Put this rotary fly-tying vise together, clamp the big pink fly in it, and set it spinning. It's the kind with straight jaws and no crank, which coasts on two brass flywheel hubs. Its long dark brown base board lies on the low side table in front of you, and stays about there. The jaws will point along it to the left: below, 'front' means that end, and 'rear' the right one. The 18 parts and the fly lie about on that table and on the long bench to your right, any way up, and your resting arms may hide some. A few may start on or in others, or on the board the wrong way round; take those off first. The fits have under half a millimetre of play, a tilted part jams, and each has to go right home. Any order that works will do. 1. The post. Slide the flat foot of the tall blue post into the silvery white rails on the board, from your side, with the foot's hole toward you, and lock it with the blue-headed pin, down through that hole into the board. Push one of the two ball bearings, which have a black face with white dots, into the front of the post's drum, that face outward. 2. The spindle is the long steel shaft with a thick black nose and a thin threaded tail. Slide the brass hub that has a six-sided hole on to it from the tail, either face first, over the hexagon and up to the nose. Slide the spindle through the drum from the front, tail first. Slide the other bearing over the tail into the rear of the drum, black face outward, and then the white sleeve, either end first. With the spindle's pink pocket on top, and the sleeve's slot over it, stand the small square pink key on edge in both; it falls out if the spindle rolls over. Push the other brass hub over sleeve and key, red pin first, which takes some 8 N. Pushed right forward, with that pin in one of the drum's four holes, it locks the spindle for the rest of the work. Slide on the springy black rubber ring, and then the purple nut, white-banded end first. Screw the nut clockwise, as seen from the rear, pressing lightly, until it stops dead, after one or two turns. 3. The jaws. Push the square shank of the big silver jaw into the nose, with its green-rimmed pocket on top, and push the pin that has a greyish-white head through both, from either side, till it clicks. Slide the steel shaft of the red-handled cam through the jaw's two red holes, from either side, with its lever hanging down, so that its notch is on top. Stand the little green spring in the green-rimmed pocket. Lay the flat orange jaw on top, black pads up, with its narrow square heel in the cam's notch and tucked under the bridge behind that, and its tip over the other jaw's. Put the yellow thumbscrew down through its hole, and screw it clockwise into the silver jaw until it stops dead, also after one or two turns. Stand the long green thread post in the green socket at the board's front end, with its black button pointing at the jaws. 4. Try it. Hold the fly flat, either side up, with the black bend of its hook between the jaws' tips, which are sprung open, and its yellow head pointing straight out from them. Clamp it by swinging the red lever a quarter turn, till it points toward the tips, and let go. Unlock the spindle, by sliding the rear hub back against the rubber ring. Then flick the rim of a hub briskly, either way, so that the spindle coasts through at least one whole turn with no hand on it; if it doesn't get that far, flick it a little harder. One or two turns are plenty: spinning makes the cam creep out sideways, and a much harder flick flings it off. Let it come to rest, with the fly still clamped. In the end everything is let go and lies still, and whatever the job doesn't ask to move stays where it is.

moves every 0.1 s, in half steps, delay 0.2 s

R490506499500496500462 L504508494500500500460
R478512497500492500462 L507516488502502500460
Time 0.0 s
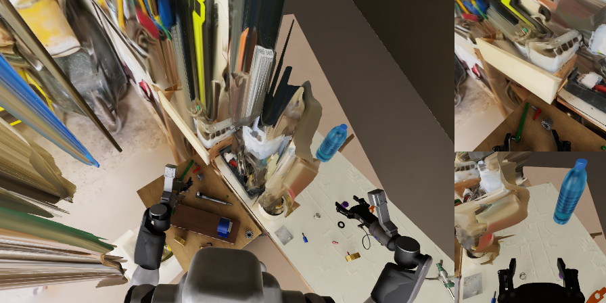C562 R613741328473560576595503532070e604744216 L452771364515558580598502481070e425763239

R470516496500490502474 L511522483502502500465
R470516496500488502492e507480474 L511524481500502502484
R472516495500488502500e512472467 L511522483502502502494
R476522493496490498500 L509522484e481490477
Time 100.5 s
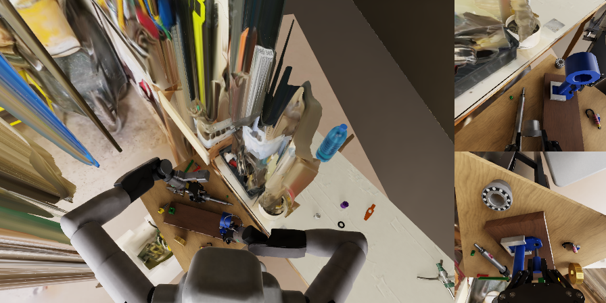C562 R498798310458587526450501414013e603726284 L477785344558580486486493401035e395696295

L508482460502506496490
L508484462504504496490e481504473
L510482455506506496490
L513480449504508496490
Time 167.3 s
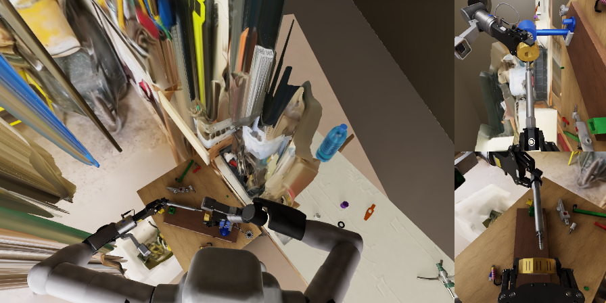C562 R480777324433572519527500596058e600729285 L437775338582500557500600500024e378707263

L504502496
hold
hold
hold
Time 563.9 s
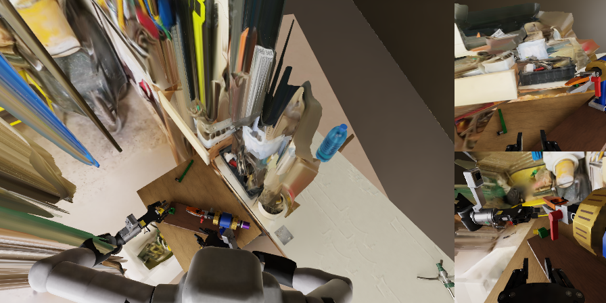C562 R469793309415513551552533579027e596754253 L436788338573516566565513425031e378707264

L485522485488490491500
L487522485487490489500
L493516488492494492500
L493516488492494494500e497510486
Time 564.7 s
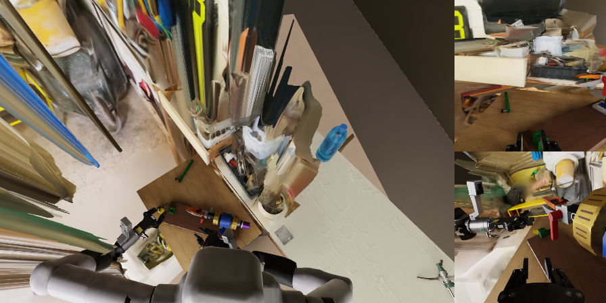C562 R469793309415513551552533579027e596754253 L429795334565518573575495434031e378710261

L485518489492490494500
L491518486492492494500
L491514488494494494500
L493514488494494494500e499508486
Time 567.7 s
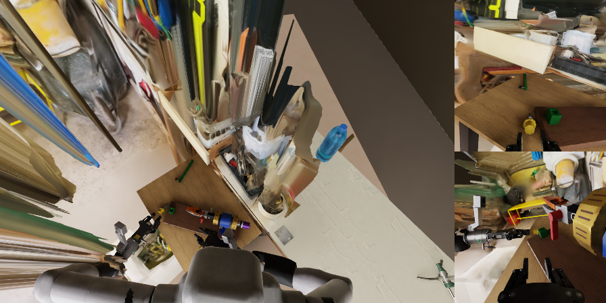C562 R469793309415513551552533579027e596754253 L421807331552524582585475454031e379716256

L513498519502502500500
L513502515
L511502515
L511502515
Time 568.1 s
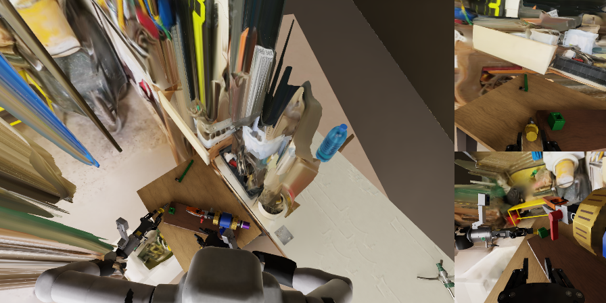C562 R469793309415513551552533579027e596754253 L422807335552525582585475453031e379716257

L513502515
L511502513e502510494
L508502510500502500492e502508492
L504504504500500500492
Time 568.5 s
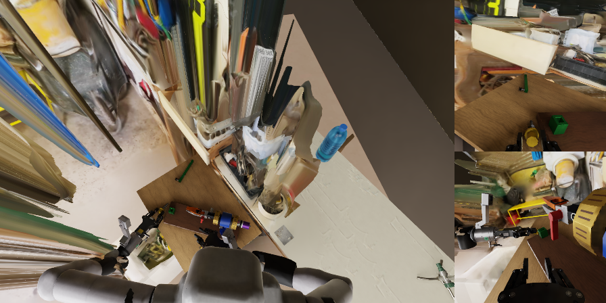C562 R469793309415513551552533579027e596754253 L424808337553525581585475453031e380717258

L504502500500500500472
L504500500500500498476
L502500500500500498481
L504500500500500500481
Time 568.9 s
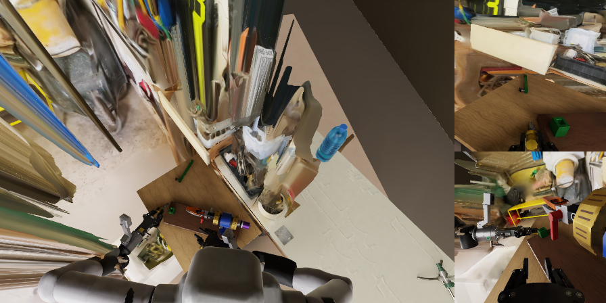C562 R469793309415513551552533579027e596754253 L424808338553525581585475453020e380718257

L502500500500500500482
hold
hold
hold
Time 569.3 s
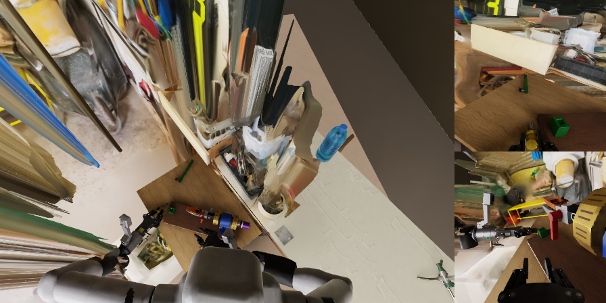C562 R469793309415513551552533579027e596754253 L424808338552525581585475453020e379717257

hold
L504470502
L506438504500502500490
L517414515496516498490
L531406528492528496490
L538400540492532494490
L540402542492534494490
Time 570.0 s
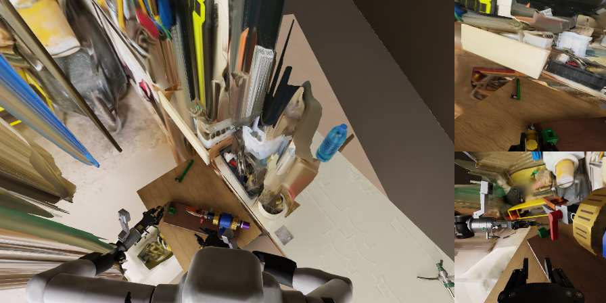C562 R469793309415513551552533579027e596754253 L428797338559528575580471447020e377709255

L540406542492534496490
L540406542492534496490
L544412534494536500490
L540418532494536504490
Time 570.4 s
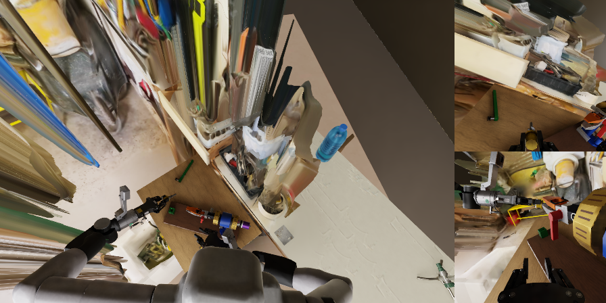C562 R469793309415513551552533579027e596754253 L437780344577532555563462432020e375701253

L541426528494536508490
L539432526497534512490
L539440518497532516490
L539444514497532518490
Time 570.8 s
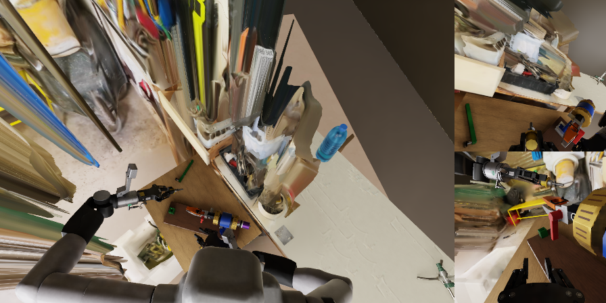C562 R469793309415513551552533579027e596754253 L445766348587539530545459421020e376702257

L536452508499532518490
L534456506499530520490
L534464500499528524490
L536464496501528526490e520506549
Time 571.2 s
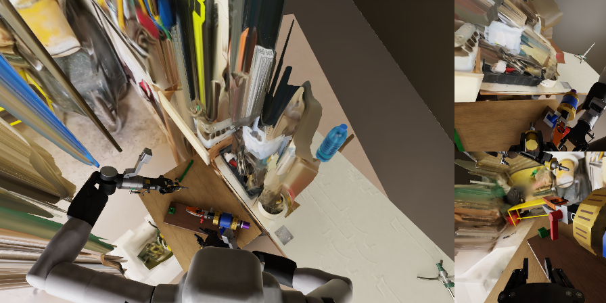C562 R469793309415513551552533579027e596754253 L452758348585552507531461414020e378704266

L536472490501524528490
L539474486502522530490
L535480480502520532490
L535486478502518534490
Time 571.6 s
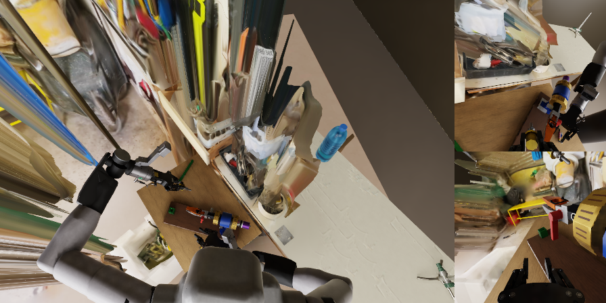C562 R469793309415513551552533579027e596754253 L457753346572569492524465410020e382704275

L531492472502516536490
L533494470504514536490e520452537
L526500469506510538490
L522504469506510540490
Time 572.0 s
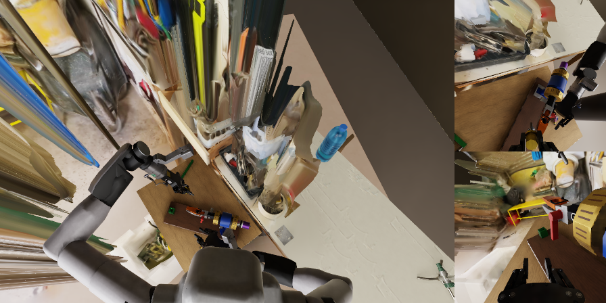C562 R469793309415513551552533579027e596754253 L463752341551584485522470407020e386700283

L524504467506510540490
L526504467506508538490
L524504467506508538490
L507504478508508540490
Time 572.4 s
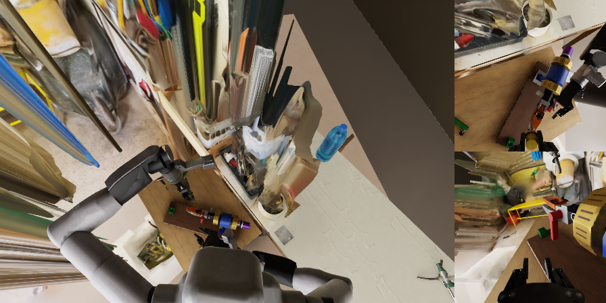C562 R469793309415513551552533579027e596754253 L468753334526595485524478405020e391689290

L497500490508506530490
L498506494505504518490
L500514494503502510490e526470507
L502516492502502508490
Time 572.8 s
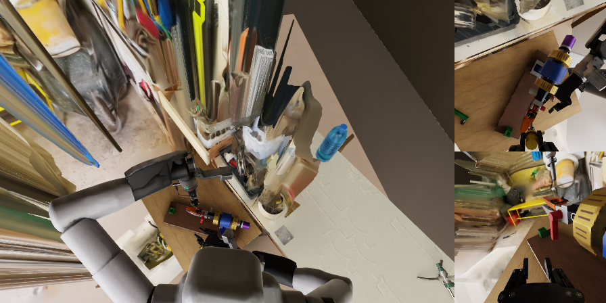C562 R469793309415513551552533579027e596754253 L471754329505599487524486404020e402668295

L500514496502502506490
L502514494500500506490
L502514494e524476505
L500514496500502506490e526474503
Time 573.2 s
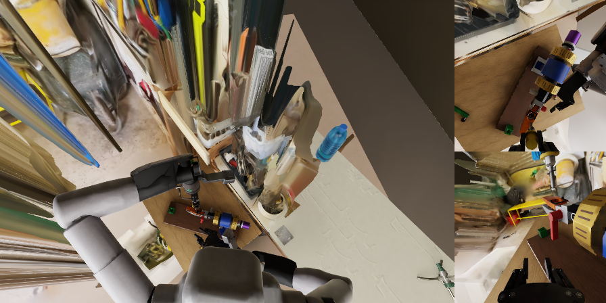C562 R469793309415513551552533579027e596754253 L471757328501599488525489404020e406664296

L498506500
hold
hold
hold
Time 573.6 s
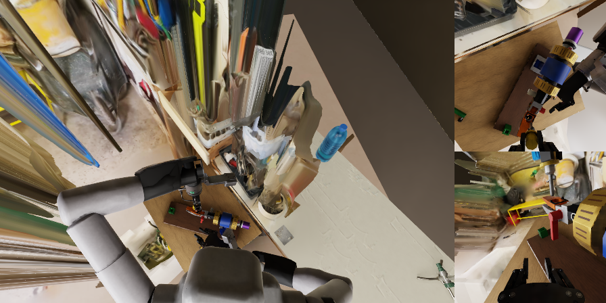C562 R469793309415513551552533579027e596754253 L472759327498599488525489404020e410661297

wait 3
L502508504498502500490
L504516506
L502512506498500500490
L500512502e524478501
L498514502e524474499
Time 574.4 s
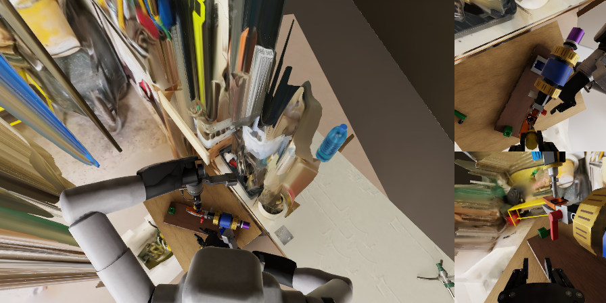C562 R469793309415513551552533579027e596754253 L472761328498599487524488404020e411661298

L492510504
L496512500
L500514498
L500514496e510498503
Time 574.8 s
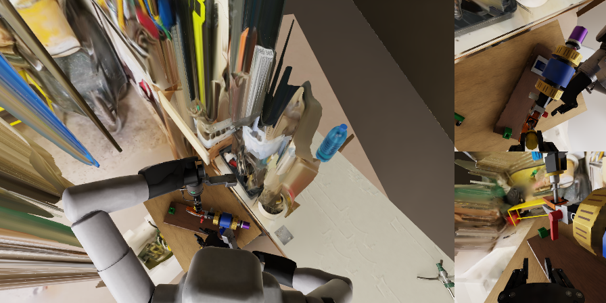C562 R469793309415513551552533579027e596754253 L472763328498599487524488404020e414658298

L500508496e510494501
hold
hold
hold
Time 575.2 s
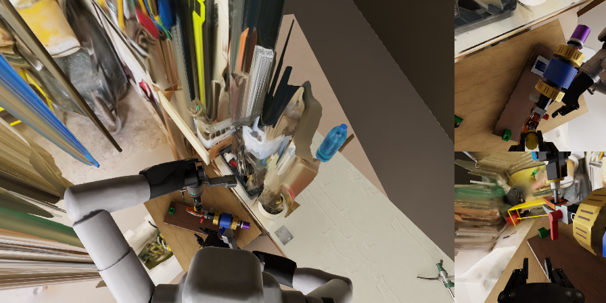C562 R469793309415513551552533579027e596754253 L472765328498599487524488404020e415658299

hold
L500506500
L500510498
L500512496
L500514496
L500514496
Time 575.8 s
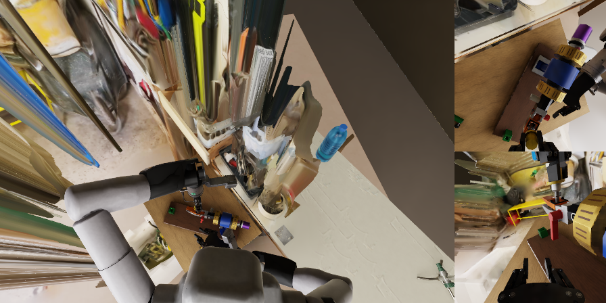C562 R469793309415513551552533579027e596754253 L472766328498599487524488404020e415659299

L500514496
L500510496
L500504496
hold
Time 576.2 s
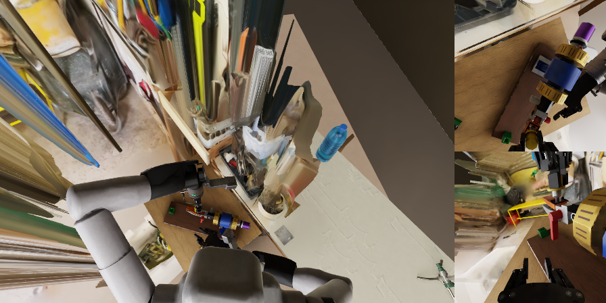C562 R469793309415513551552533579027e596754253 L472768328498599487524488404020e415660300

hold
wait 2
L500504500
L500508498
L500510498
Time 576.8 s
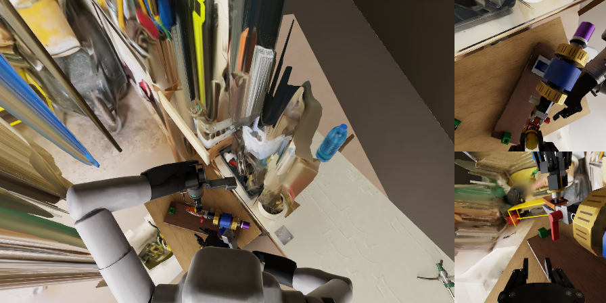C562 R469793309415513551552533579027e596754253 L472768327498599487524488404020e415660300

L500508500
L500506500
hold
hold
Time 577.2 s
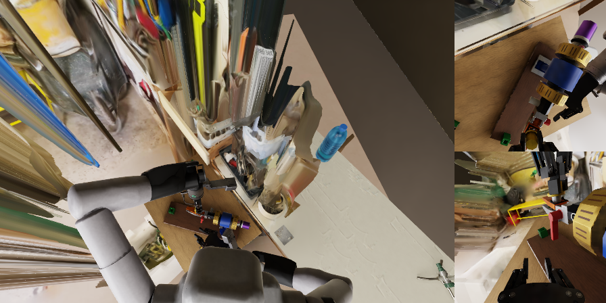C562 R469793309415513551552533579027e596754253 L472770327498599487524488404020e415661300

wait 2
L502504498
L502506498
L502504498
hold
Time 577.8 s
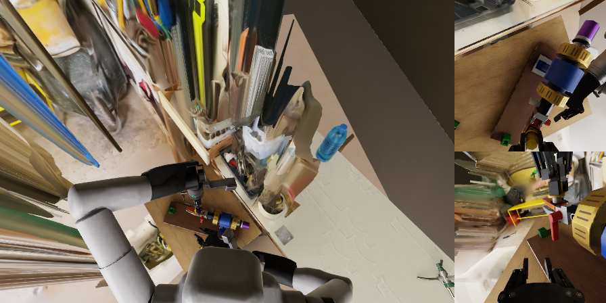C562 R469793309415513551552533579027e596754253 L472770327498599487524488404019e415661301

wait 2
L502500498500516498490
L502500498500532496490
L498500496500538496490
L498500496500538496490
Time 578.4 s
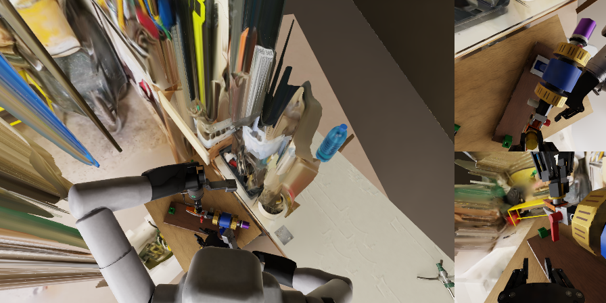C562 R469793309415513551552533579027e596754253 L472771327498599487516488402019e415661301

L498500496500538498490e486514501
L498500498500538498490e480524503
L500502498498536494490
L498500498498536494490
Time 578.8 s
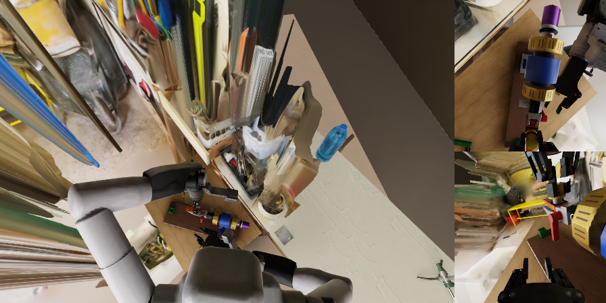C562 R469793309415513551552533579027e596754253 L472771327497599488487487402019e416660300

L498500498500536496490
L498500498500536496490e480522501
L498500498500538496490e476528501
L498500498498536494490
